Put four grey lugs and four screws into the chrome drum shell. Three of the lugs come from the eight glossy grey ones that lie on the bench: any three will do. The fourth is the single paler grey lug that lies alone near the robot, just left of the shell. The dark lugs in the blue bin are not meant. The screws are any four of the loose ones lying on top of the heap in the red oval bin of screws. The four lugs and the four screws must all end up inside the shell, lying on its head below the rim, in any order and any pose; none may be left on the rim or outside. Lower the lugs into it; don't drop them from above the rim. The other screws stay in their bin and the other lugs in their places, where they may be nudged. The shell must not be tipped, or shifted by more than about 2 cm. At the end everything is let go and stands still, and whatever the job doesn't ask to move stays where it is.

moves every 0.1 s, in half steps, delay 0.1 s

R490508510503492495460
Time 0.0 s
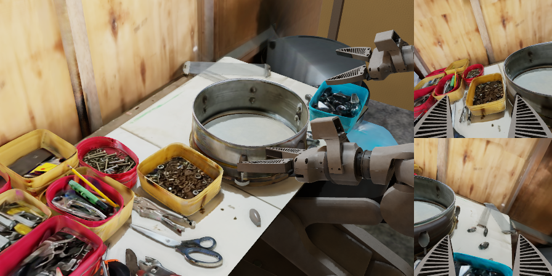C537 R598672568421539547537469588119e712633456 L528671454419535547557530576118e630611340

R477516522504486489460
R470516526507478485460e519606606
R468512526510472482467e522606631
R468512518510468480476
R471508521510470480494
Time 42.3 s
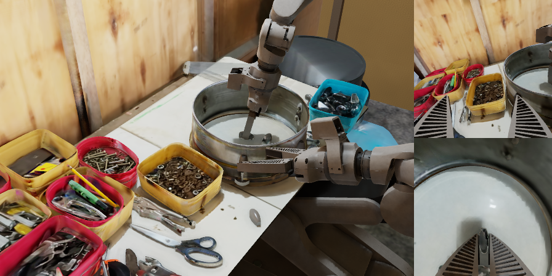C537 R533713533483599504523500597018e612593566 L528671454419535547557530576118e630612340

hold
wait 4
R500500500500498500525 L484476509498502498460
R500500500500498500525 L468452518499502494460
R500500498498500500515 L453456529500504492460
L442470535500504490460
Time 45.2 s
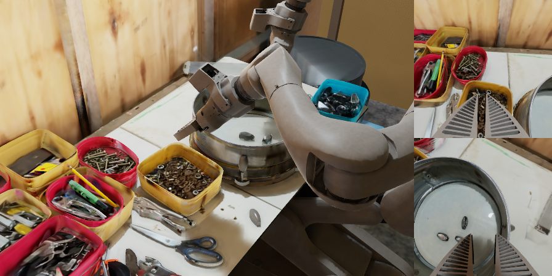C537 R543677550473596500506501600041e637573582 L484674480440574531549504587011e552591374

R521454539499490506500 L424456521503470496500e451372590
R524444550501490506500 L412458523501466494500e451372606
R516462532501494504500 L416450511500470500500e467388589
R515466534501494506500e540514514 L412448512500472502500e476408587
R522460543500490508500e550518516 L423452529502474500500
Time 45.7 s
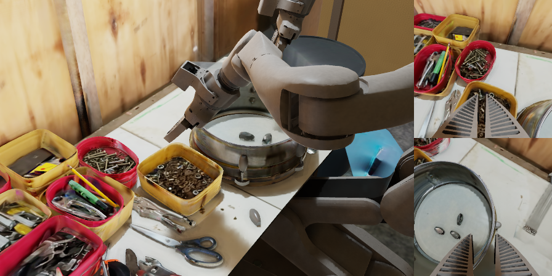C537 R547667558469595499499501600041e647572585 L476676482442579519533501594011e543576389

R534462554499490506500 L448490532501478494500
R521472535499494504500 L474508517499486496500
R519472537499496504500 L477516514499486494500
R524470550499492504500 L473524513498480489500e490480576
R532466562499492506500 L464526517498476489500e492482590
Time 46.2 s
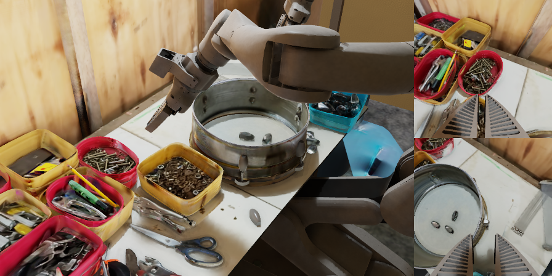C537 R553659570464593495489501599041e658575588 L465677486446583508514500599011e539568407

R522480539 L471504521500488498500
R524496540500496502500e535504501 L474514519501486496500
R526500554501492504500e541508500 L471538512498480489500e498510579
R526496561499494506500 L469542514498478491500e500516590
R517496536 L480524516499488496500
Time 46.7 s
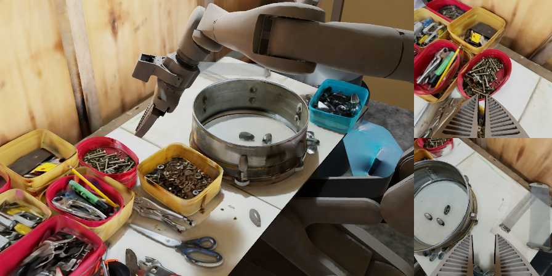C537 R559656584461592493484500599041e666579589 L457682490450587499497500600011e538568424

R509518518 L487528512499494496500
R503532513 L489536506499496496500
R502536509e513502499 L493538507500496498500
R501530506500498500500e511496498 L497532505
R492510509 L495524505500498498500
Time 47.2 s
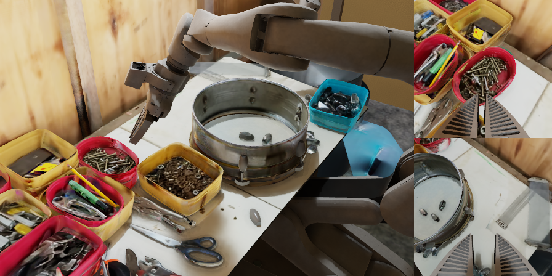C537 R562662587462592492484502599041e670581589 L454688491452587496493501600011e538572433

R493508505 L493518503
R500514502 L499516506500498498500
R502516502 L501516504
R502514502 L501514504
R500514502e507490497 L499512504500498498500
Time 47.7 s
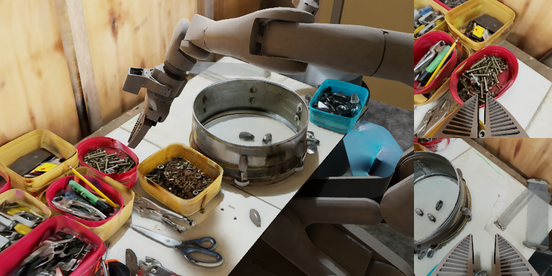C537 R561664589461592493483500599041e671581589 L453692492452588495491501600011e538575436

R500514502e507488497 L499512504
R491496502 L501512504
R494496499 L504508503
L504504503
L504502503
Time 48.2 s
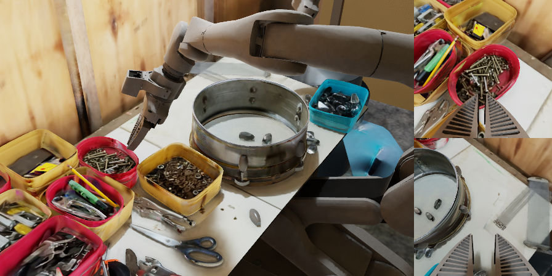C537 R561667589461592493483501599041e671580588 L452694492452588495490501600011e538577437

L502502502
L502502502
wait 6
L498504500
L494508499500498500500
L494508499
L494508499500498502500
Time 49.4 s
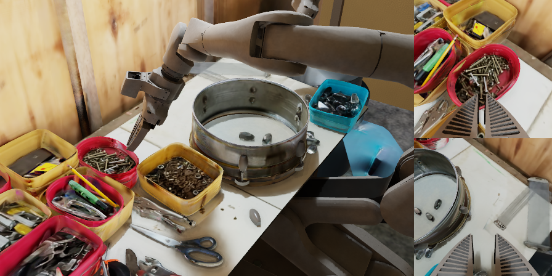C537 R561667589461592493483501599041e671580588 L451695492453588495489500599011e538578438

L494510499
L491510496500498502500
L489508496499496504500
L489506496
L489508496
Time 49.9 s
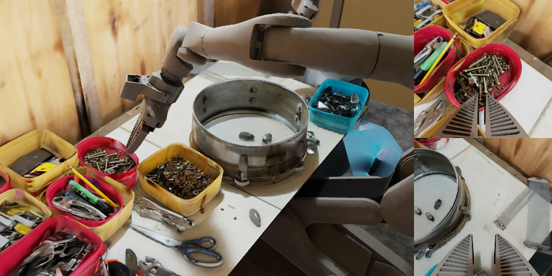C537 R561667589461592493483501599041e671580588 L451697492452588494488500599011e538579440

L487508493499498504500
L489508494
L489506494
L489508496
L491510496498498502500
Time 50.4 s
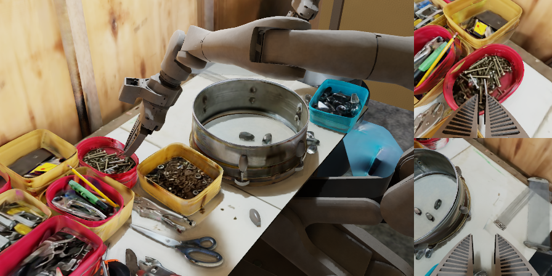C537 R561667589461592493483501599041e671580588 L449699492451587494486500599011e538581441

L493510494e498518500
L495510495e497518495
L495516487
L492514488498498502500
L491508494
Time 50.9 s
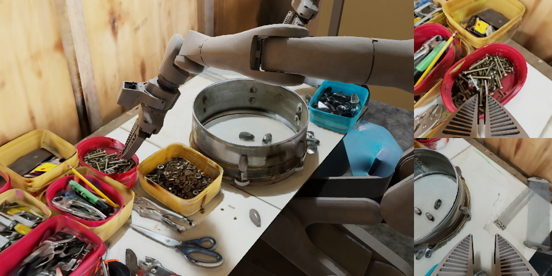C537 R561667589461592493483501599041e671580588 L448702491451587493485500599011e538585441

L492508498
L490508498
L491508496499500504500
L493508496
L493510496
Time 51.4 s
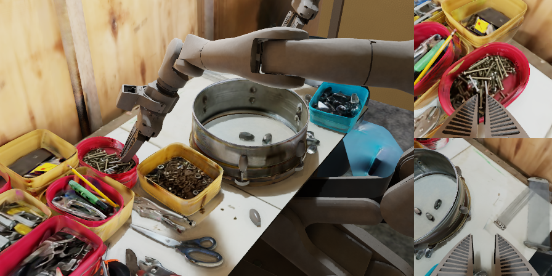C537 R561667589461592493483501599041e671580588 L447704491450587493485500599011e538587443

L489510494500498502500
L489510494
L493506496
L496506497
L498508498
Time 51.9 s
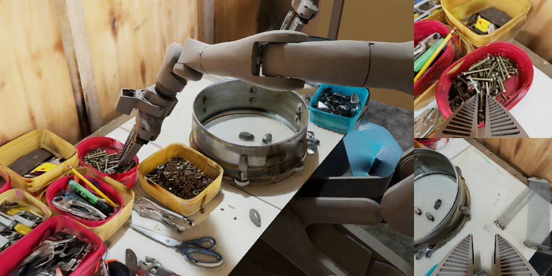C537 R561667589461592493483501599041e671580588 L445706491450586492484500599011e538589444

L498508498
L496508497
L500500500
L500500500
L500498498
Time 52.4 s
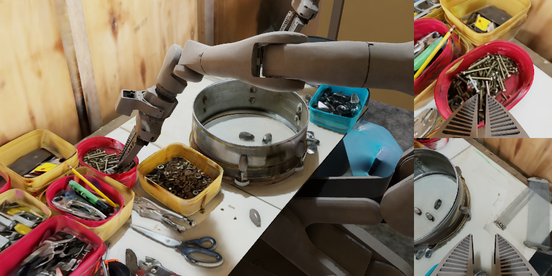C537 R561667589461592493483501599041e671580588 L445707491450586492484500599011e538589444

L500496498
hold
L498500498500500500494
L498504498500500500494
hold
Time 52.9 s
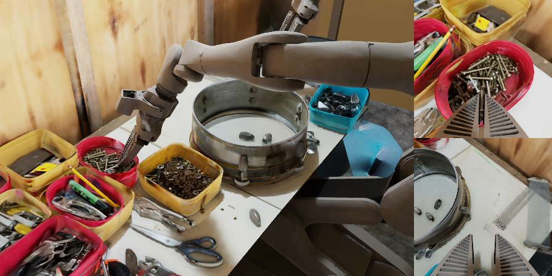C537 R561667589461592493483501599041e671580588 L445707491450586492484499599006e538589444

hold
L509454498
L516406499
L504420501
L492464498
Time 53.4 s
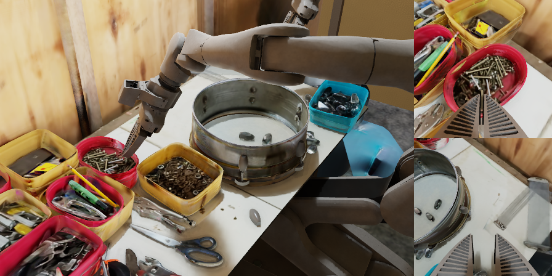C537 R561667589461592493483501599041e671580588 L448698491450587493485500599004e538584440

L495494495
L497496495
L499496496
L499496496
L496498497
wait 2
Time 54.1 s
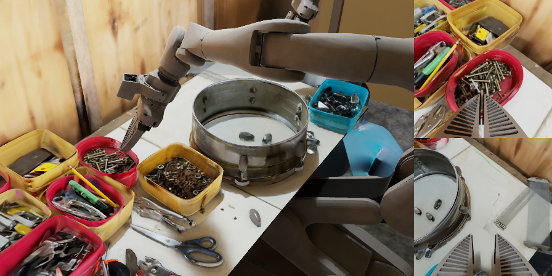C537 R561667589461592493483501599041e671580588 L447695491450586493484499599004e537580438

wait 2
L512470502500502500500
L522440504500506500500
L534414513502514500500
L549406518502522500500
L565410524500528502500
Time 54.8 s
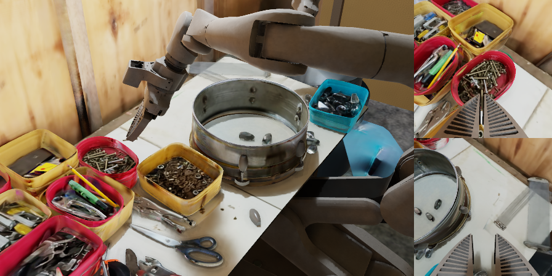C537 R561667589461592493483501599041e671580588 L454685493450587496491500600004e538573432

L574416528500530502500
L571434531502528500500
L564450528502524500500
L561462523500522500500e519456477
L562468525500522502500e521456486
